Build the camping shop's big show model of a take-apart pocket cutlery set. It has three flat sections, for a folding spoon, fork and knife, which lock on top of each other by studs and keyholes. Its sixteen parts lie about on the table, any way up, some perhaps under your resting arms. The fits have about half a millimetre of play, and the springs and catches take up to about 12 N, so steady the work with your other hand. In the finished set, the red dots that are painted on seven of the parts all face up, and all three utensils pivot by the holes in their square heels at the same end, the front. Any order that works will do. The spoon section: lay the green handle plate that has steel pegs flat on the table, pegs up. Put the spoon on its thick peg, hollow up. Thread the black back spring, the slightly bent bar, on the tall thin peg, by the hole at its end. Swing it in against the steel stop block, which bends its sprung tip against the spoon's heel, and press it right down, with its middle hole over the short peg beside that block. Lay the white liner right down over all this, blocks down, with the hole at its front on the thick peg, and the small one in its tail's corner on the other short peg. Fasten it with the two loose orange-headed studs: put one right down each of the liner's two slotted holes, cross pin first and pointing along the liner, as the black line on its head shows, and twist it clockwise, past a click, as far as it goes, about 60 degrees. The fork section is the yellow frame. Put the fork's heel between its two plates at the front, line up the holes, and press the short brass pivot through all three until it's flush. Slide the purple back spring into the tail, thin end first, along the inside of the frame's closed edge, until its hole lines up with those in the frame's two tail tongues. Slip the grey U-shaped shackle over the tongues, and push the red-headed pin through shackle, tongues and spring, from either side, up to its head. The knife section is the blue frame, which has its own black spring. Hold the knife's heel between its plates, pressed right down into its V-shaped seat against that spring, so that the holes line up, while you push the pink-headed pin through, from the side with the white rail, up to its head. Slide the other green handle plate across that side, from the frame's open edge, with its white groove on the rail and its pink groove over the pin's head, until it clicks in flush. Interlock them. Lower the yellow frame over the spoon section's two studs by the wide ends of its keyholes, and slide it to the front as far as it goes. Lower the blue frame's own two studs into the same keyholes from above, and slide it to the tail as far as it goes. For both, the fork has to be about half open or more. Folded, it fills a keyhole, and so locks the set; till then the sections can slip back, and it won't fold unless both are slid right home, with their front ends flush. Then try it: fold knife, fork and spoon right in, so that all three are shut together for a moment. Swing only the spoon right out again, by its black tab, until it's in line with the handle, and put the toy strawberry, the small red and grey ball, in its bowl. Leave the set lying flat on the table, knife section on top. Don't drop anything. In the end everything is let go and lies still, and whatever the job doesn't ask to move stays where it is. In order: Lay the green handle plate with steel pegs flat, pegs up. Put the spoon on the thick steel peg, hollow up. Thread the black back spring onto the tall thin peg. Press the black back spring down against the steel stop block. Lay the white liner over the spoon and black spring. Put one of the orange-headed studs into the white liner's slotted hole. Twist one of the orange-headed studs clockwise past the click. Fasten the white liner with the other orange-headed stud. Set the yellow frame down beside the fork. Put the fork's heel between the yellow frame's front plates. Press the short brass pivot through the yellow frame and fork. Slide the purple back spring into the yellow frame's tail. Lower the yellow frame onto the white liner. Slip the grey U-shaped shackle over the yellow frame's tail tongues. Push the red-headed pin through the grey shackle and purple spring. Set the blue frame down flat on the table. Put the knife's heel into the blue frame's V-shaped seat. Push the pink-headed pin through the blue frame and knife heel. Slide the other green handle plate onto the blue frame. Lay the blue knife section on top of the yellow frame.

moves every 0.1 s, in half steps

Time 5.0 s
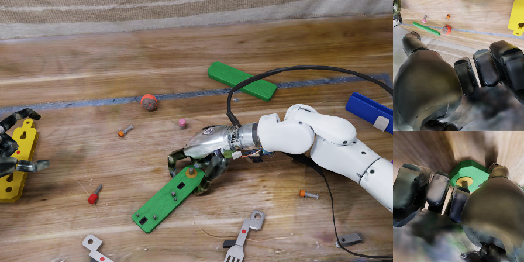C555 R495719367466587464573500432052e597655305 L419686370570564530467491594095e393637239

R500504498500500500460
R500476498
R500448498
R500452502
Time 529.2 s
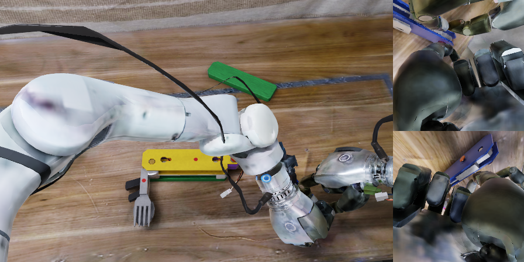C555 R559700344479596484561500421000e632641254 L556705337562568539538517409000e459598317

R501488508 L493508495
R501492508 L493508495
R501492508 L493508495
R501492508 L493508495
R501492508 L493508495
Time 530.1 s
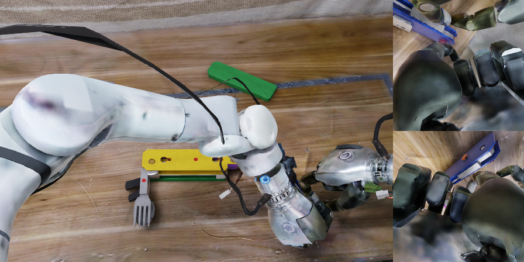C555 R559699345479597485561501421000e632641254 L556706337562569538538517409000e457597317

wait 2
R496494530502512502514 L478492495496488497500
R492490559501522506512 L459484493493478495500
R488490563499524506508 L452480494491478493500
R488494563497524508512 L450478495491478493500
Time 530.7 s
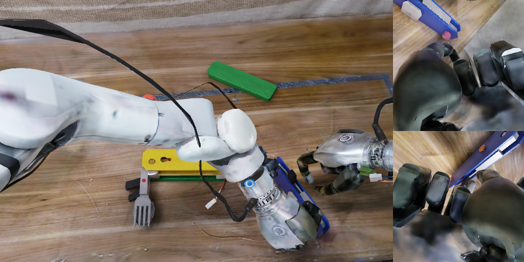C555 R558697356474596489549503413012e631643257 L549703335559569542549511414000e448595317

R485494565499524508512 L448476493489474492500
R488496561499522506507 L450476493491476495500
R488498561499524506513 L450478495491476495500
R485500567499524506513 L448478495491476495500
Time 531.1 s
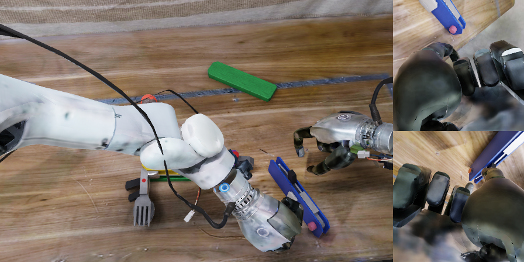C555 R556696369469595493533504406028e628646263 L540699333554570547563503423000e434593314

R484502560499522506507 L450480497491478495500
R486504563499522506513 L452480500491476495500
R485510567499524508512 L449478501491474493500
R486510561499522508507 L452482500491476493500
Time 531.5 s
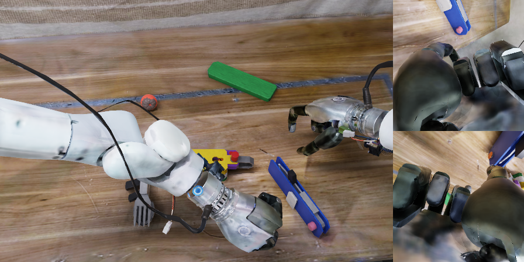C555 R555696381464593498518505402042e625650268 L532696333550571550574496432000e424591310

R486510561497524506512 L449482501491476495500
R487510567497526506511 L447482501491474495500
R484510560499522506506 L451482504491476495500
R484512560499522506510 L451484504491476493500
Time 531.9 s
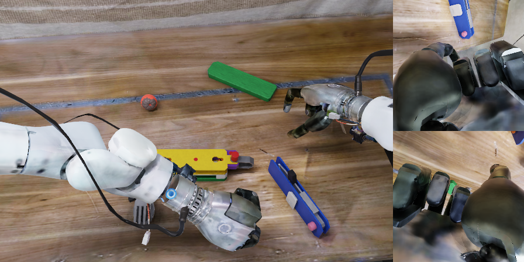C555 R553697394461592504501505400053e618656276 L522693332544573552583488446000e412590304

R485514567499524508510 L449484507491474493500
R486512563499522508505 L451488506491476495500
R486516563497522506500e462512545 L451488508491476495500
R485518567497524506500e457512549 L448486509491474493500
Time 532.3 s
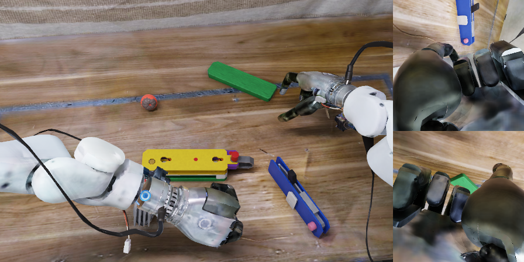C555 R551700409457590512482504402062e609660285 L512690333538575554591481463000e402590295

R486518563499522506500 L450488512491476495500
R486524561499522506500 L450488512491476495500
R487528567497526506500 L448488513491474495500e459510444
R486526563497524506500 L448492513491474495500e461512444
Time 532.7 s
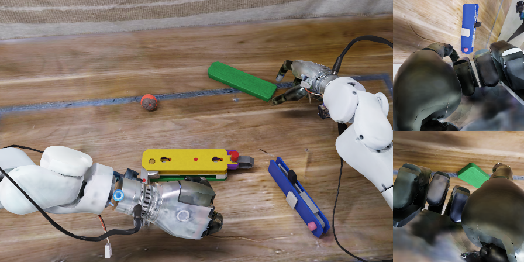C555 R549703420456588518467503406062e600662293 L503688335533577555594476477000e395590287

R486526563499522506500 L452492514491476493500
R489530565499524504500 L450490514491476493500
R488530563497524504500 L450492512491476495500
R491520535498512502500 L441490516489470492500
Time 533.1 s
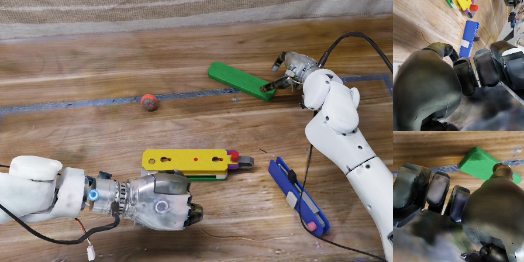C555 R546708434456586525451501413062e587663302 L493687337526580554595470498000e389592275

R498510512 L431488519487466492500
R502506500 L423490520485464492500
L422488522485464492500
L422488524487464492500
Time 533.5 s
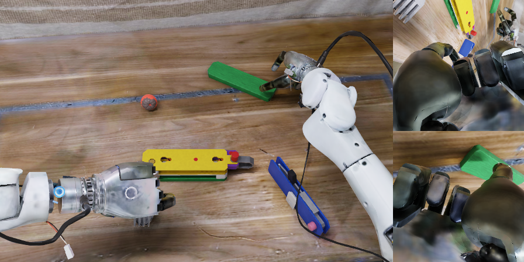C555 R547708435457587525450500413062e586662303 L479685340519584550591466523000e385593263

L422488524487462492500
L449492518493476495500
L451494518493478495500
L439494522489472492500
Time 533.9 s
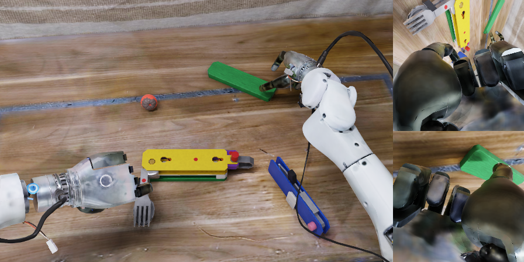C555 R546708435457587525450500413062e586662303 L468684343514587547583464542000e384594255

L449498521492478497500
L449498521492478497500e498494482
L440496524489472492500e500484486
L447498523492476497500
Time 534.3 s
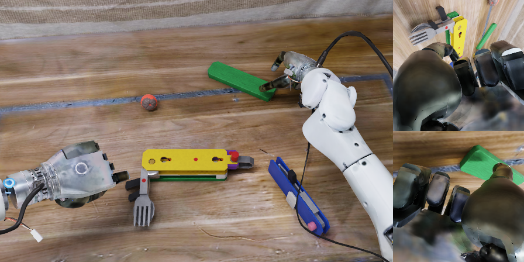C555 R546709435457587525451500413062e586662303 L459684346511590543574464557000e383593251

L446498527492478497500
L440496530489472492500
L446500527492478497500
L448502527492478497500
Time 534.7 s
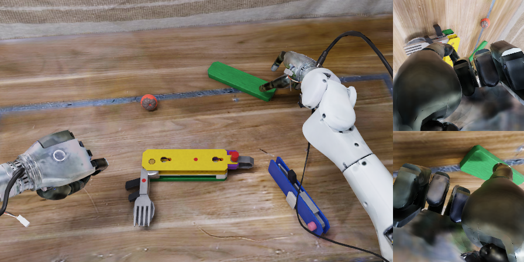C555 R546709435457587525451501413062e586662303 L449684352508592538562466571000e383591249

L441502533491474495500
L448502527492478497500
L448502529492478497500
L441504535489474494500
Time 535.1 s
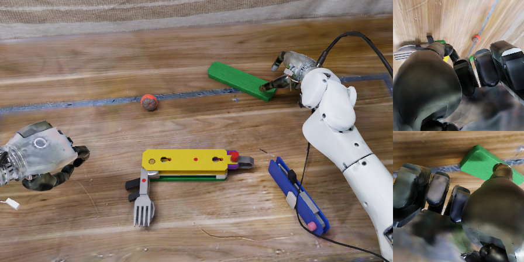C555 R546709435457587525451501413062e586662303 L439684357506595532547469582000e383591249

L443506533492478497500
L445506531492478497500
L447508531490478497500
L447508533490478497500
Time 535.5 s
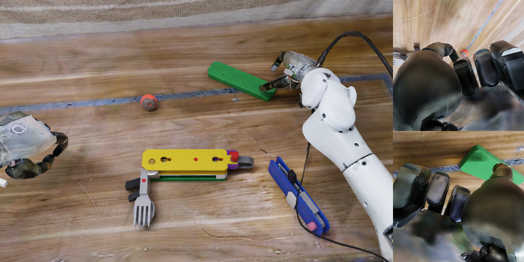C555 R546709435457587525451500413062e586662303 L428685363505596527532473591000e383590252

L469506520494488499500
L474506513496490499500
L476504513494490497500
L472504516496490499500e504486519
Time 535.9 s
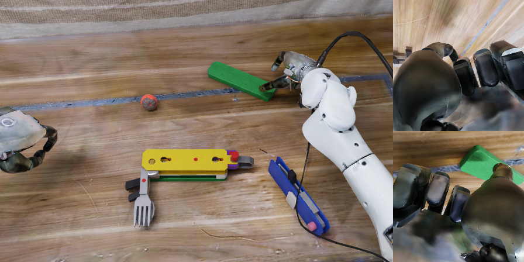C555 R546709435457587525451500413062e586662303 L423686366505597524525476594000e384589254

L478504515496492499500e504486519
L482502512496494499500
L483500510498494500500
L485502508498494500500
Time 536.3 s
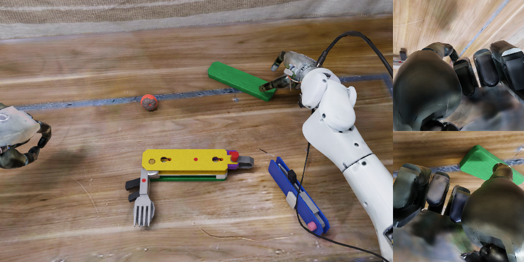C555 R546709435457587525451500413062e586662303 L420686368505597522520477595000e384587257

L485504508498492500500
L485504510496494499500
L491502507e502492512
L496500503
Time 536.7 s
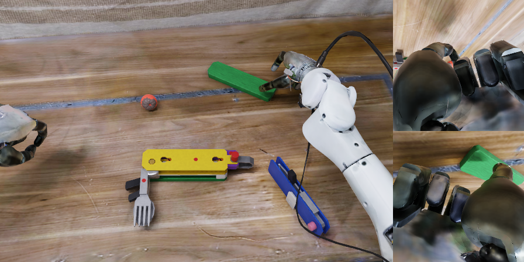C555 R546709435457587525451500413062e586662303 L418687369505598520517479596000e384587258

hold
L498498502
L497498504
L497498504
hold
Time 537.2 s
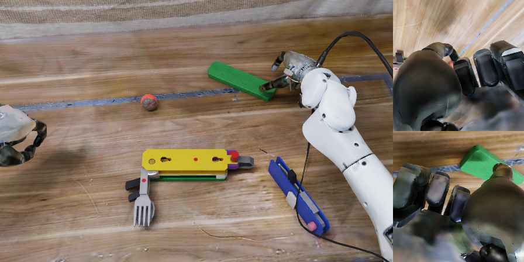C555 R546709435457587525451500413062e585662303 L418687369504598520517479596000e384586258

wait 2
R492516503
R483534506
R477548505
R479548505
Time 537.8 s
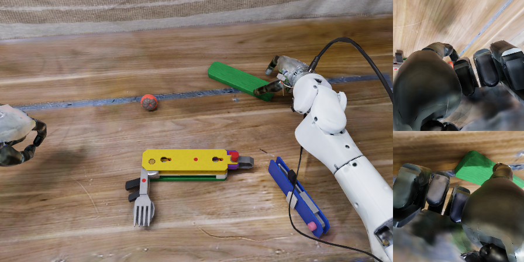C555 R543715436457586526451501413062e582663304 L418687369504598520517479596000e384586259

R489530505
R494520503
R497514506
R494512501498500502460
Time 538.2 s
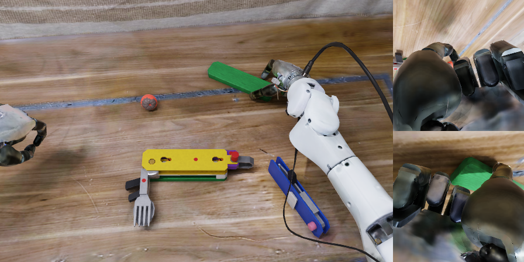C555 R541719437457587525451501413057e580663305 L418687370504598520517479596000e384586259

R498506500498500502460
R502500500500500500460
R500502498500500500460
R500502498500502500460
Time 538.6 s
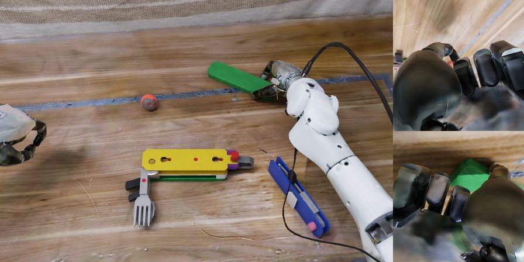C555 R541719437457587525451500413051e580663305 L418687370504598520517479596000e384586259

R500472498
R500444498
R501452504
R503476506
